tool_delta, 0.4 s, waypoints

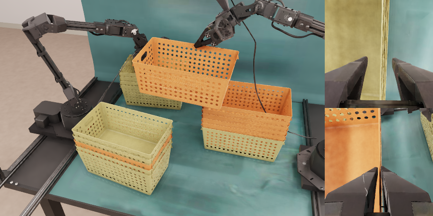R 95 400 857, -78 60 20, 33 12 94, 2. L -73 625 1066, 23 97 10, -19 15 -97, 26. Camera 807, -2 60 80, 100 4 0

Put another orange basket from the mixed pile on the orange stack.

R454556437503496500498 L500500500500500500501
